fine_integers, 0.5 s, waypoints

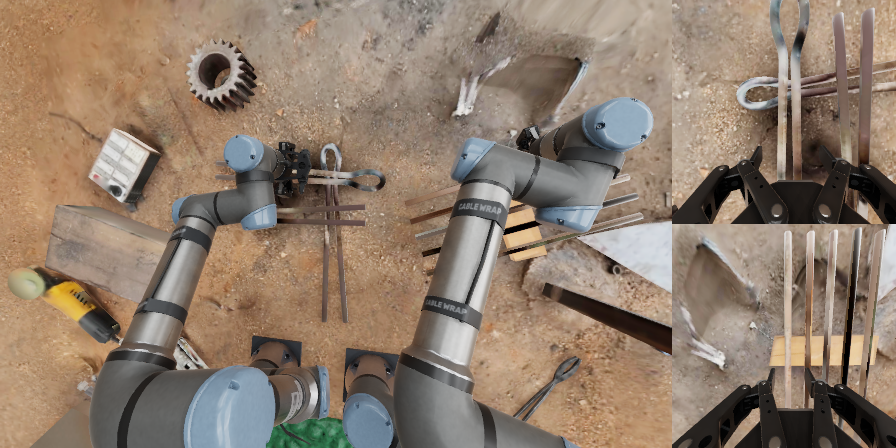R 624 -476 158, 0 0 -100, -94 -35 0, 48. L 596 113 70, 3 -5 -100, -100 3 -3, 87. Camera 464 -166 956, -1 16 -99, 6 -98 -16
62399,-47584,15790,-25840,17842,39,4843,59574,11340,6961,21786,-22386,862,8726

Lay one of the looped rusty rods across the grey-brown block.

62392,-47582,15787,-25842,17840,47,4828,59589,11328,2313,21787,-22414,866,7860
